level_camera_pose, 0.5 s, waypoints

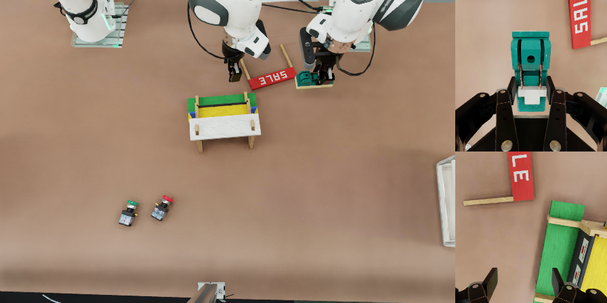R 3 879 605, -11 99 5, 22 7 -97, 70. L 297 860 568, 0 100 -1, -7 1 100, 45. Camera 1033, 0 94 34, 100 0 0
R501720401489599505522507403070 L574715392500600499493501600045

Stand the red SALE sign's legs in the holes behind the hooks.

R522733412495600500528501404070 L574715392500600499493501600005
